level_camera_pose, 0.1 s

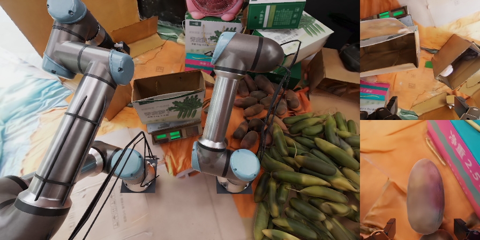R 211 1018 893, -27 96 0, 58 16 80, 87. L -270 535 574, 0 90 44, -100 -1 2, 88. Camera 1128, -2 88 47, 100 2 0
R553754473473596500558516580087 L433634394500590544400499502088

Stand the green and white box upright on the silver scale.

R553758473473596499559517579088
